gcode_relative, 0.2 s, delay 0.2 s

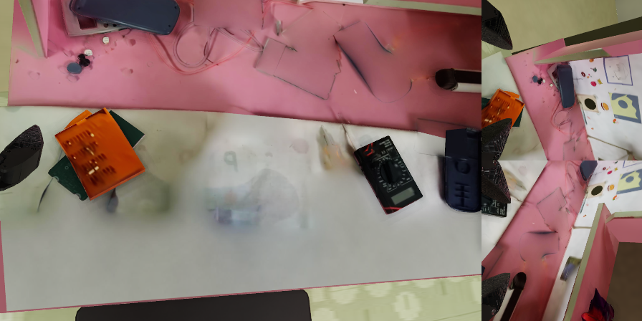R 374 -345 188, 71 31 -63, 43 -90 3, 92. L 380 321 184, 69 -35 -63, -43 -90 3, 92. Camera 154 197 719, 28 -26 -92, -8 -97 24

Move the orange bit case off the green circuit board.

T1 G91 G1 X-1.2 Y4.5 Z-5.4 A-0.7 B2.0 C7.5 S92.4
T2 G91 G1 X2.8 Y-4.5 Z-7.3 A1.6 B2.6 C-7.5 S92.4
